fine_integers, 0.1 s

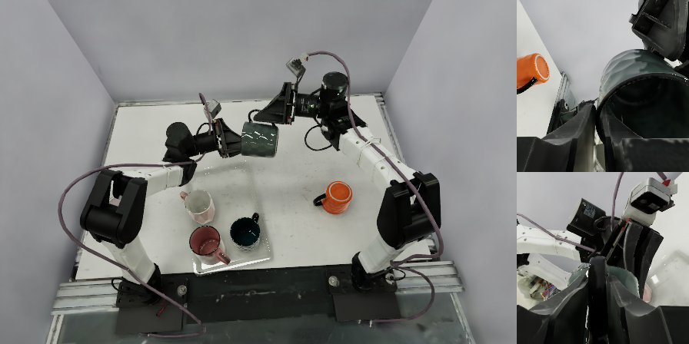R 362 -30 352, 20 98 -1, 67 -14 -72, 14. L 339 1 264, 18 -98 9, -25 4 97, 6. Camera -139 -7 919, 51 -2 -86, -5 -100 -1
36153,-2961,35232,-15655,-4508,-7457,1423,33877,132,26386,14920,-478,3436,566

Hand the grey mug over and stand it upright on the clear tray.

36743,-2263,34425,-15773,-4476,-7505,3190,33749,329,27302,14827,-352,3594,0
